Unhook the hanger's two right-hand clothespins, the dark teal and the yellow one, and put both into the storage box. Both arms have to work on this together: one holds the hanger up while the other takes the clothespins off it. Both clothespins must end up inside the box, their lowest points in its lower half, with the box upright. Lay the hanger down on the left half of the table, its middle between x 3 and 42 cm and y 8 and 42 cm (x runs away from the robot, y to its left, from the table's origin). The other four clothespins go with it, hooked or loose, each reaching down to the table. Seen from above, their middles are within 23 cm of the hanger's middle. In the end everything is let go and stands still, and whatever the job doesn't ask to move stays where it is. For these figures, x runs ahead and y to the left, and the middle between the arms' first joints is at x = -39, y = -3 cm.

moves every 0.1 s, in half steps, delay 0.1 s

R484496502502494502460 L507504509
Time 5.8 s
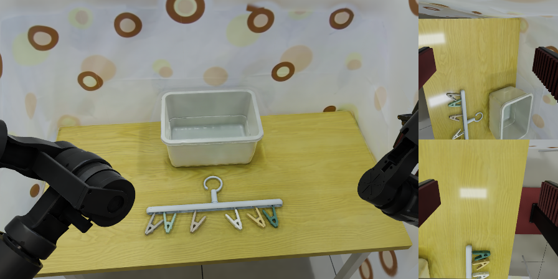C549 R610670379504600499512499401086e578643344 L392628347490586551494448585087e448606328

R463494504504488502460 L518510518496502500500
R433488504505478507469e435474474 L535520532492502499500
R407486505507466509488e419466467 L543526543490502499500
R378484508511454513500 L554534553488506501500
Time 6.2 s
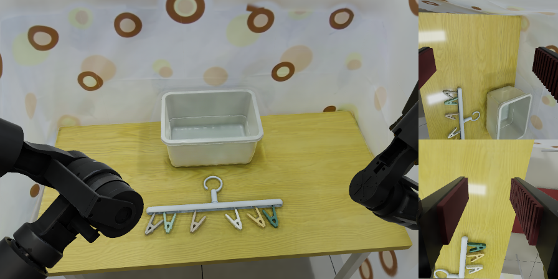C549 R599668379499600502527502404041e571640341 L397631353491587548491451587087e453611325

R368486511512444516500 L560540555488504501500
R372492509514440518500 L563542551488504501500
R377496506514438518500 L561546547488506501500
R387500505514438518500 L561548543486506500500
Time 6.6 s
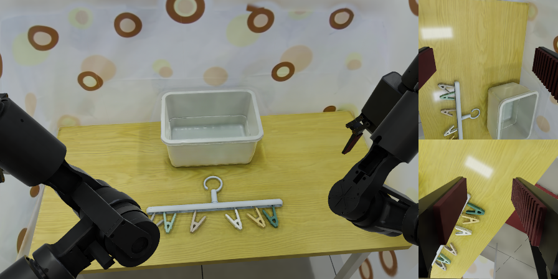C549 R578667381487599508559514421043e561638335 L407638363492590543491456590087e457621321

R393504506514438518500 L562550541486504500500
R399508504514438518500 L562554539486504500500
R403510503512438517500 L564558538486506500500
R409512502512438517500e510522497 L573566535484504500500
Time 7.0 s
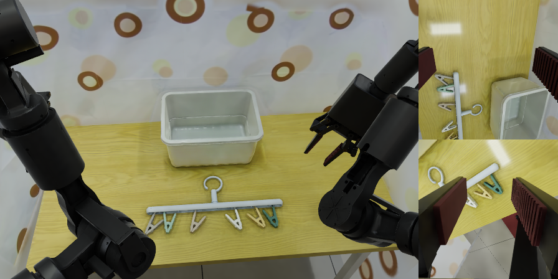C549 R555668383469595508587532463043e557639330 L422649374494594535491465593087e452634320

R413514502512438517500e520528502 L575572533484504500500
R419516501512438517500 L579576529484506500500
R421516501512440517500 L584580526482504498500
R430514500512448516500 L588590520482504498500
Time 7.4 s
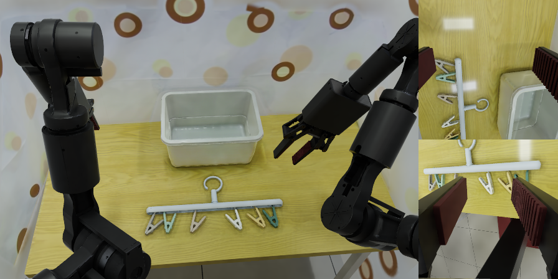C549 R538671384455589499589545509043e559642330 L438664381496597524490476596087e449642318

R439512501511454513500e523516511 L593596515482504498500
R456510499507466509500e526518515 L592600507480504500500
R474510499504476504500 L591600500482504500500
R486504498502488502500 L589602494482504498500
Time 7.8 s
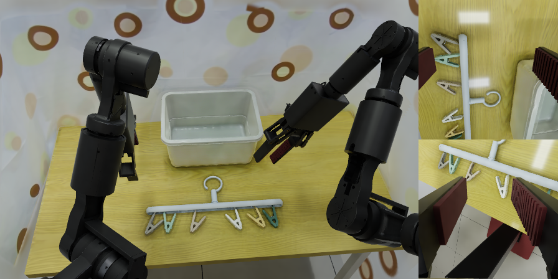C549 R530673385450586492580549533043e562644332 L457683384498599513490487599087e447647317

R492500497 L588602488482504498500
R494498497 L576590485486502498500
R494498497e516512504 L567580482488502499500
R494498497e519516506 L546558483490502501500
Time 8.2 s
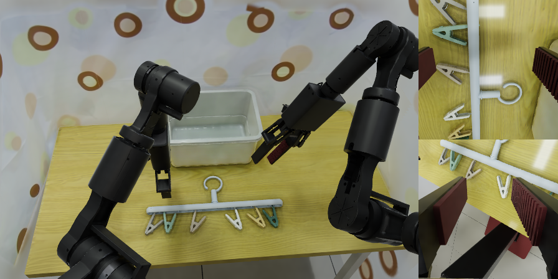C549 R529673385450586492580550534043e563644333 L474701382500600503491497599087e446648316

L532540486492502501500
L515522492
L505508494
L500502496
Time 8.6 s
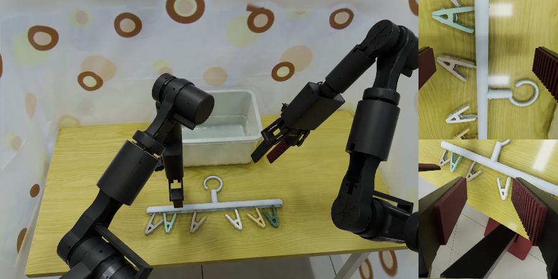C549 R529673385450586492580549535043e564645333 L478707381500600500491500600087e446648316

L502502496
L500502496
L500502496
hold
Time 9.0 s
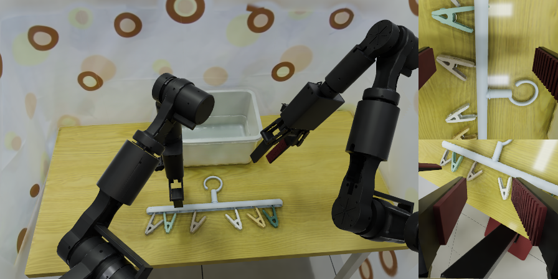C549 R529673385450586492580549535043e565645333 L478706381500600500491500600087e446648316

hold
L504516496500500500460
L509530495500502500460
L509554495500502500465
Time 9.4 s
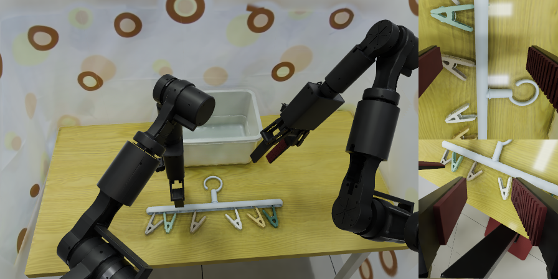C549 R529673385450586492580549535043e565645333 L479709381500600500492500600058e445649315

L511570495500500500485
L507566495
L503556494
L500540496
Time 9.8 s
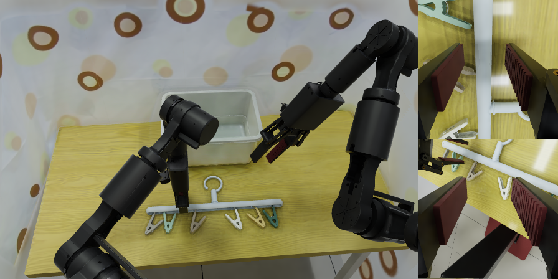C549 R529673385450586492580549535043e565645333 L480722380500600500492500600041e443653313

L498532498
L498516500500500500460e483502506
L500506498500500500460e485498508
L496502502500500502471
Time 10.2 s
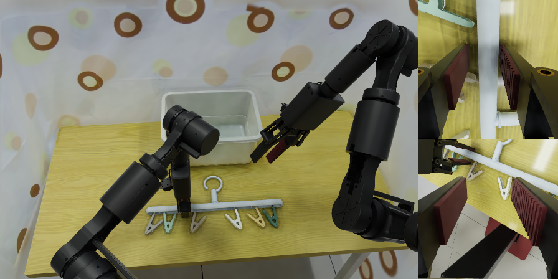C549 R529673385450586492580549535043e565645333 L481726379500600500492500600014e442655313

L498502500500500500488
L500500500500500500488
L500500500500500500488
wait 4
L498486500
L498474500
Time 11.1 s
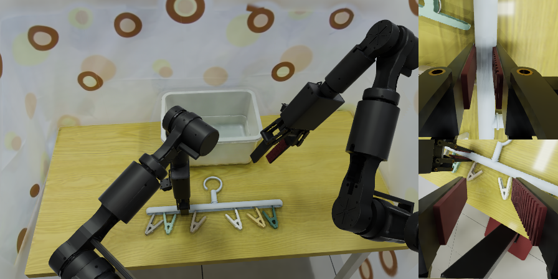C549 R529673385450586492580549535043e565645333 L481726379500600500492500600014e441654314

L494454499
L488438499500498500490e484482520
Re515512506 L468424494500494500490e471488523
Re519514506 L447416492500492500490
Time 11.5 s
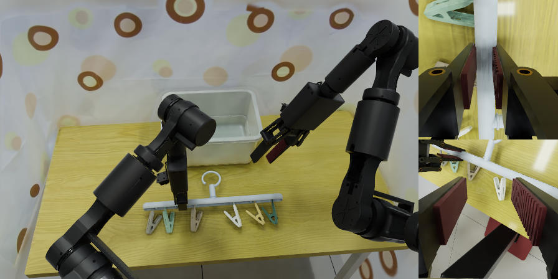C549 R528673385450586492580550535043e565646333 L479716378500600499491501600014e439653315

R492508499 L429430486502490500490
R478514495 L413440482502486500490
R459526491502502502500 L408456479500484500490
R441538487 L402468479500484500490e439522503
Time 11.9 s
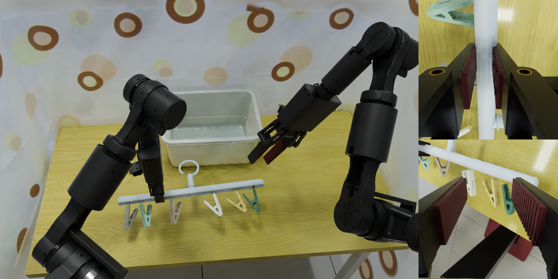C549 R525676384450586493580549535043e566648332 L461700374500600500481500598014e430655317

R439546485e503536472 L416482480502486500490e442522499
R442550483502498500500e513540475 L425490483502490500490
R459544487 L445494488500492500490
R473530491 L463498492500494500490
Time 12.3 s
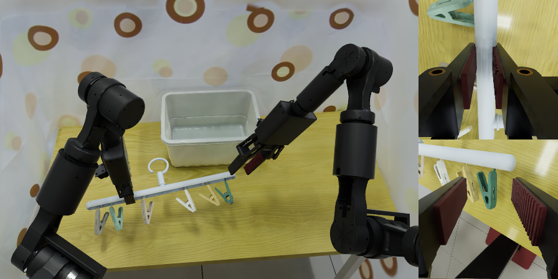C549 R514685383450586494580548536043e565653326 L446698370499600500473500596014e422659317

R485514494 L482500496
R493504495e518512504 L494500499
R496500498e519512506
hold
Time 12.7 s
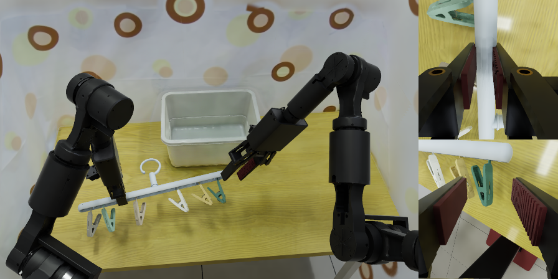C549 R512687382449586494579549537043e565655325 L444697370499600501472499596014e420659317

hold
R498500496
hold
hold
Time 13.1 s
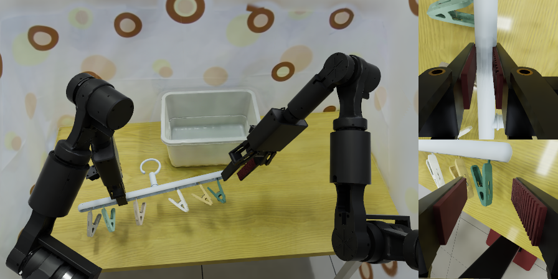C549 R512687381450586494579549536043e566656325 L444697370499600501472499596014e420659317

hold
hold
hold
R498506498499502508490
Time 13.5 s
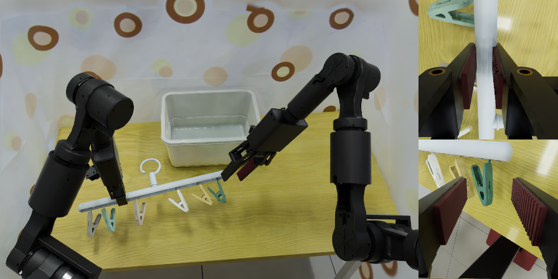C549 R512687381449586494579549536043e566657324 L444697370499600501472499596014e420659317

R497512494498502516490
R493524489499502526493
R490532485498500534500e545566463
R482542482496502534500e551570458
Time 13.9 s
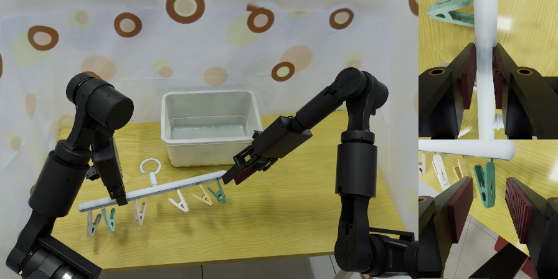C549 R509691379435575493569563535032e569663319 L444697370499600501472499596014e420659317

R480550482498502532500
R477542487497502522500
R475534489496502514500e529530475
R475524493499500506500e535526490
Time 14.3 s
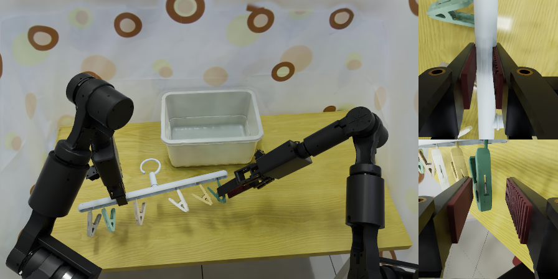C549 R506699377424564494559573533032e575673312 L444697370499600501472499596014e420659317

R478516495
R490514499500500500474
R496502500500500502474e510506499
R500500500500500500484e510504501
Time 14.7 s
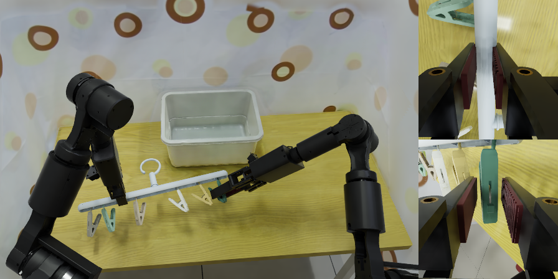C549 R502702376422562494557575533012e578675311 L444697370499600501472499596014e420659317

hold
hold
R500500498500500500495
hold
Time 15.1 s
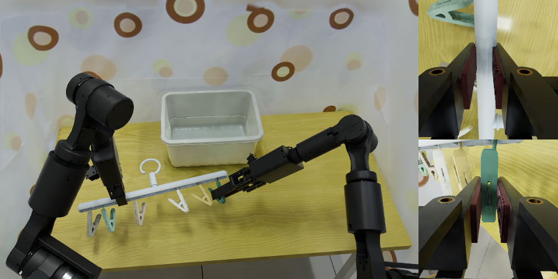C549 R502702376422562494557575533012e579675311 L444697370499600500472499596014e420659317

hold
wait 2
R502498502496500498490
R504496504495500493490
R507492507483500486490e518478554
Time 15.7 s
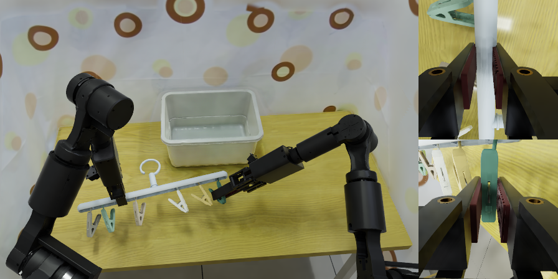C549 R503702376424564492559574531012e580674314 L443698370499600500472500596014e420659317

R509488509476498479490e517460578
R510490515485496476490
R508490517491498475490
R507496513499498474490
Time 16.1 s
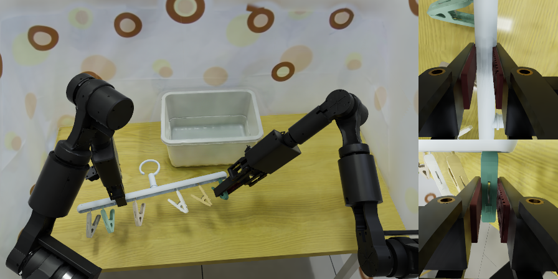C549 R505700378435574483571567522012e580666325 L443698370499600500471500596014e420660317

R505498509505498470490
R504500504510496465490
R504502502515496461490e485458526
R504500502517496458490e479454524
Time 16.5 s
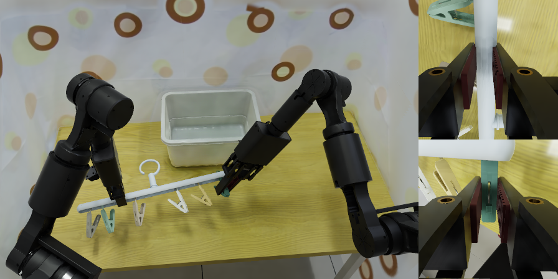C549 R505701379452587485583550525012e577659330 L443698370499600500471500596014e420660317

R506502505517494456490
R506500505515496457490
R506500503515496459490
R504500498514496467490
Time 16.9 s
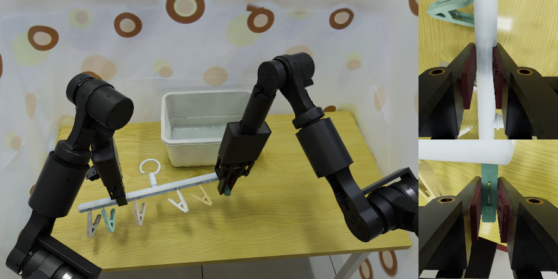C549 R508701381485599496594515532012e570648334 L444698370499600500471499596014e420660317

R502500498513498471490
R503500494510500483490
R503500488509498493490
R506502479
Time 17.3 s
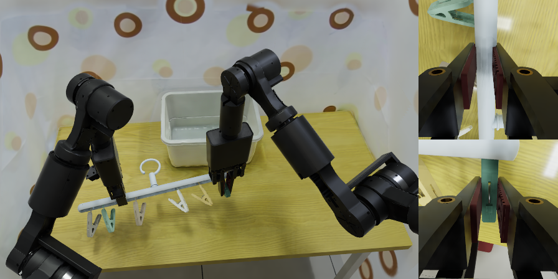C549 R508700380498600504594500533012e566643333 L444697370500600501472499596014e420660317

R507504473e522524501
R510504469e524522503
R512502469
R511502475
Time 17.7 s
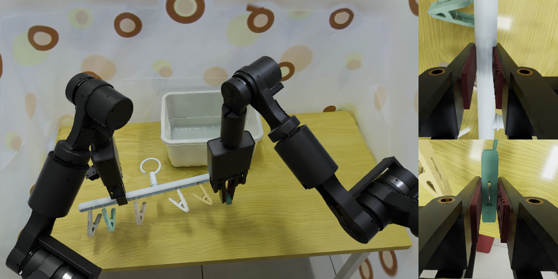C549 R509701374499600505594500534012e568647333 L444697370500600501472499596014e420660317

R506502479
R503500488
R500500496
hold
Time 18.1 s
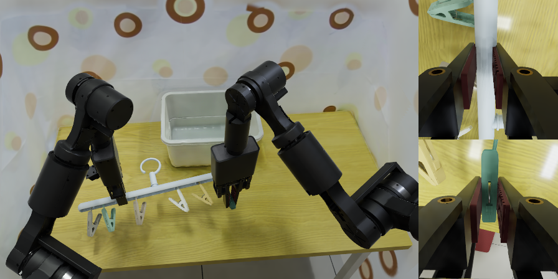C549 R511701372499600505594499534012e569650332 L444697370500600501472499596014e420660317

hold
R500490500504502504490
R500480500505504507490
R502462502507504513490
R501446506510506519490
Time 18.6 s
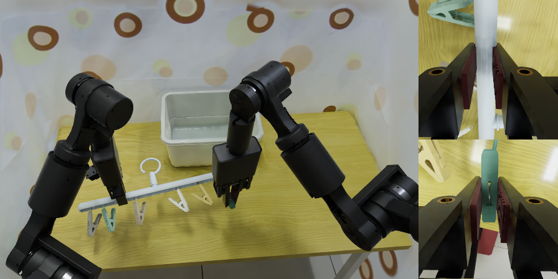C549 R510697371494599508595503533012e571651332 L444697370500600501472499596014e420660317

R499424530515510528490
R494408552520512535490e534512518
R488416583518512534490e529500524
R484430605517510530490
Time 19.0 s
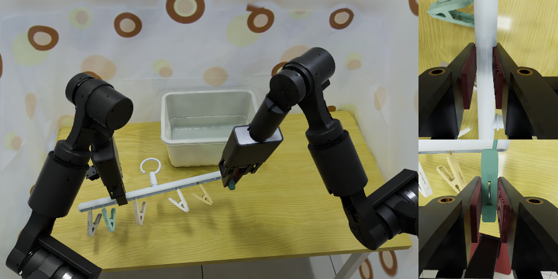C549 R508680380473594521594521527012e576653334 L444697370500600501472499596014e420660317

R480452619514508522490
R476470622510506515490
R474488624507506513490
R473502626505504513490
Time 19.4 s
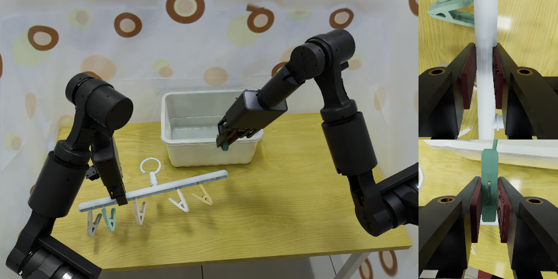C549 R505675402463588529592530524012e578650338 L444697370500600501472499596014e420660317

R474530620505504511490
R475552612505504509490e487480505
R477582592501504506490e486492498
R477598574501504506490
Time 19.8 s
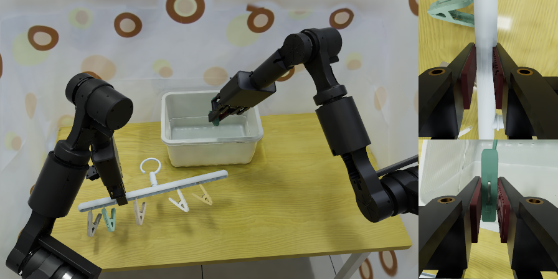C549 R500685430458584534590536523012e577645341 L444697370500600501472499596014e420660317

R481614558
R485620547500502504490
R488608531
R492594521
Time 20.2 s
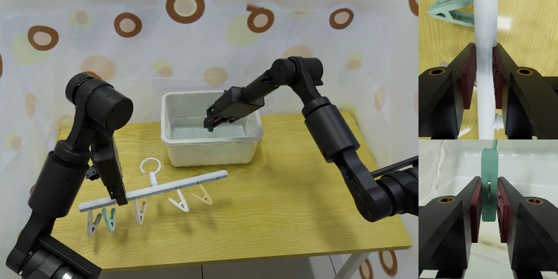C549 R496708440456582535590538523012e576644341 L444697370500600501472499596014e420660317

R492570513
R495550507
R495536506
R498532504
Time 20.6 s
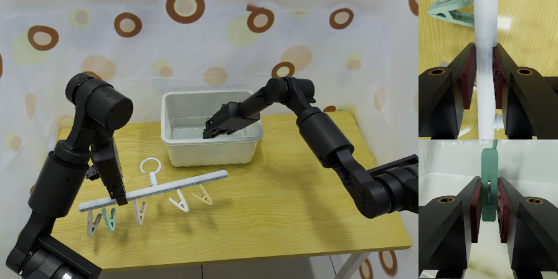C549 R495719442456583535590538523012e575642342 L444697370500600501472499596014e420660317

R498516502500500500525
R498504500500500500525
R500498500500500500522
R500500500500500500506
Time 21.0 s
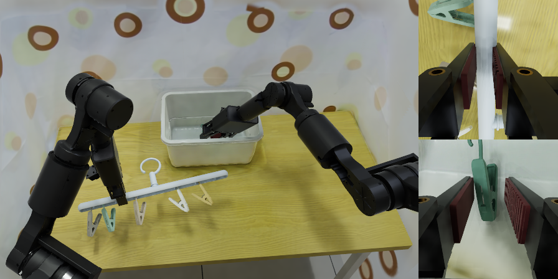C549 R495722442456583535590538523034e575641342 L444697370500600501472499596014e420660317

hold
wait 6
R502486498
R502472496
R503444490
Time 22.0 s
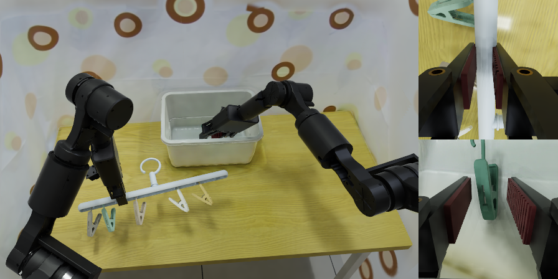C549 R495719442455582535589539523035e575642342 L444697370500600501472499596014e420660317

R506424485
R511398473500498500500
R513384461498496500500
R514380449498494500510
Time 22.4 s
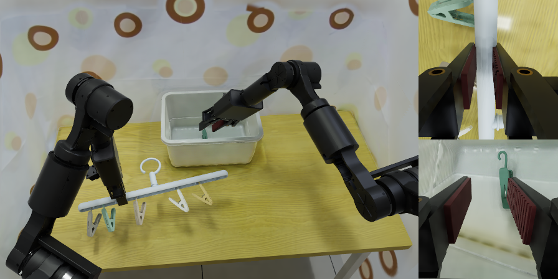C549 R496699436455583533589539523035e576644341 L444697370500600501472499596014e420660317

R515384437496494500510
R516404415492490501508e489506491
R516424399490488501500e486512484
R511452385488488503500
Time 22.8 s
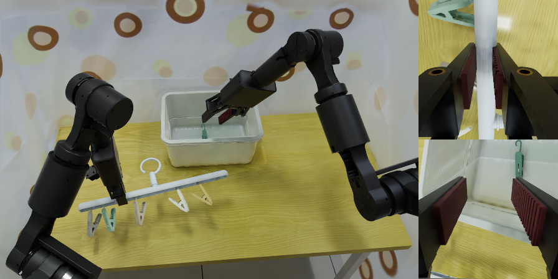C549 R500678420453584526588540527043e576646340 L444697370500600501472499596014e420660317

R513484369486484502500
R511508366484482500500
R509520368484480500500
R503536388484482502500
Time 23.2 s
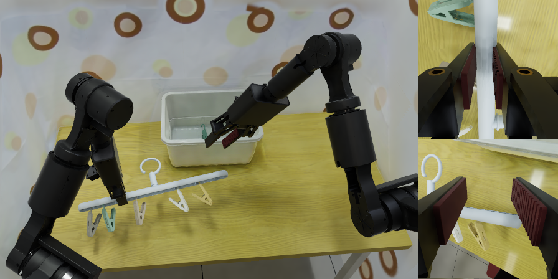C549 R502677396451586512584544532043e576652336 L444697370500600501472499596014e420660317

R499548405484484502500
R497546437488488501500
R496536465492492499500
R498520484496496500500
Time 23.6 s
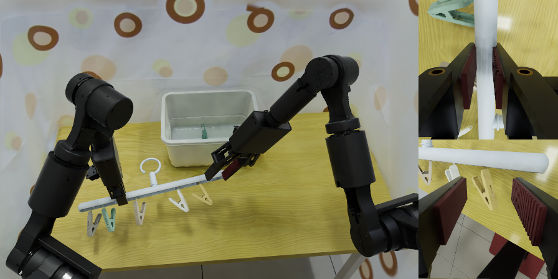C549 R502686379449586498580548536043e576659330 L444697370500600501472499596014e420660317

R499506494
hold
hold
hold
R498510496499494510490
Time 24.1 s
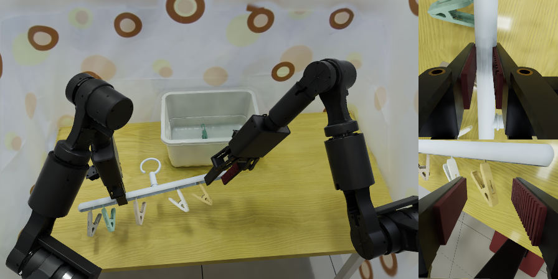C549 R501687378449586497580548536043e577661329 L444697370500600501472499596014e420660317

R497516494498488520490
R487538486494484534492
R478554481493478543500
R476558481490486533500e538544470
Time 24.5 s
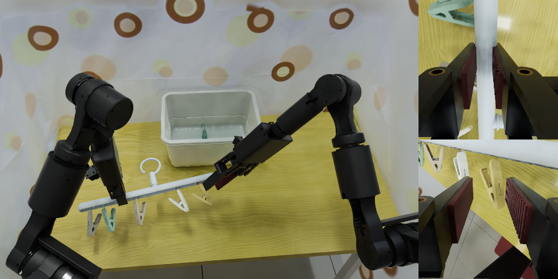C549 R498693375432572488561565546032e581667325 L444697370500600501472499596014e420660317

R474546485492494519500e526526481
R475534487497496510500
R479524492
R487514494500498502475
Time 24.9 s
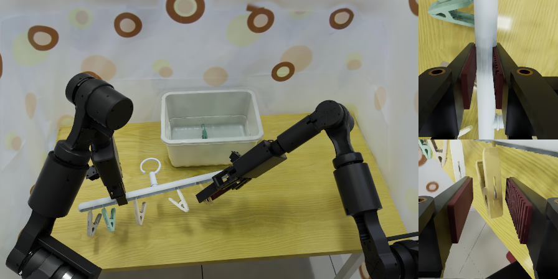C549 R493701373426565483553572545032e585672321 L444697370500600501472499596014e420660317

R496504498500498500475
R500500500500500500484
hold
hold
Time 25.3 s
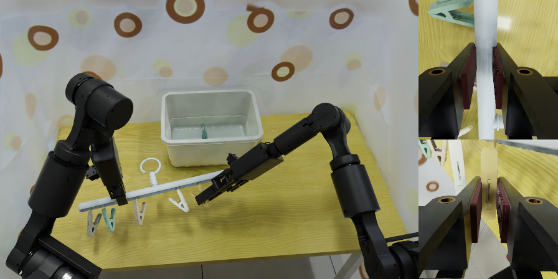C549 R492702373426565483553572545012e585672321 L444697370500600501472499596014e420660317

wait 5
R502498502496502498490
R502498502494506495490
R504492504485508488490
R507490507478506481490
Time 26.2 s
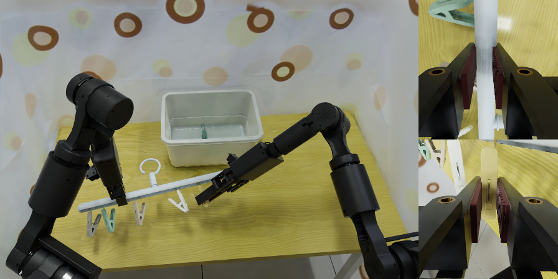C549 R493702372428567481557573538012e584670323 L443698370499600500472500596014e420660317

R505486513484504478490e490454551
R504490517493506477490e493458541
R505496513503506474490
R503500508509504471490
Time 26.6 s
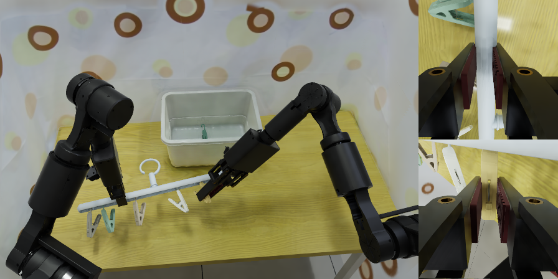C549 R494700374437575478569566530012e581663330 L444698370499600500471499596014e420660317

R502502504514504467490
R502502504517504462490
R502502502519504458490
R500500502519502458490
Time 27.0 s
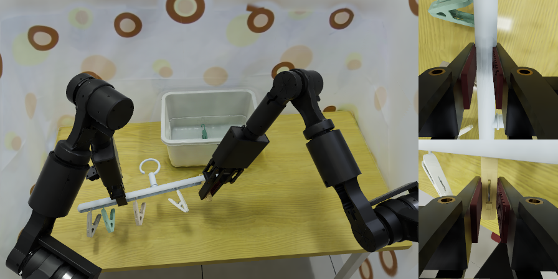C549 R495701376462592490586539532012e574653333 L444698370499600500471499596014e420660317

R500500502519502458490
R500500502517504460490
R502500498514502467490
R502498498513500471490
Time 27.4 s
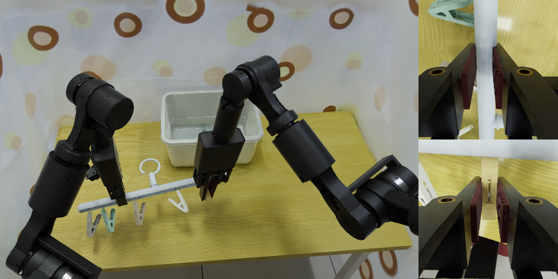C549 R496701376489599501594510533012e565643333 L444698370499600500472499596014e420660317

R503500494510498483490e486472500
R501500488509498493490e506500505
R508502483506498499490
R509502475
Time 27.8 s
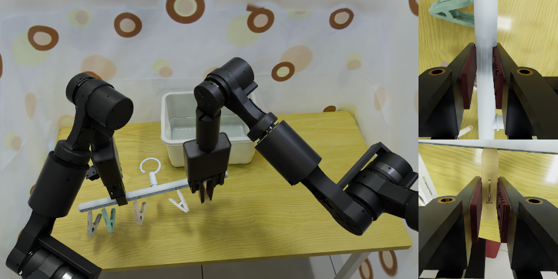C549 R495700374496600508594501534012e562639332 L444697370500600501472499596014e420660317

R510504469
R512502469
R509502473
R506502479
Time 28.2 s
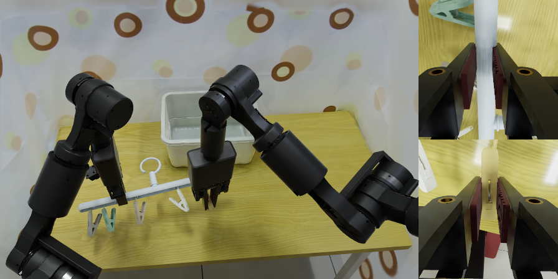C549 R498701369497600508594500534012e565644332 L444697370500600501472499596014e420660317

R503502488e513502510
Re511496511
R504500502
hold
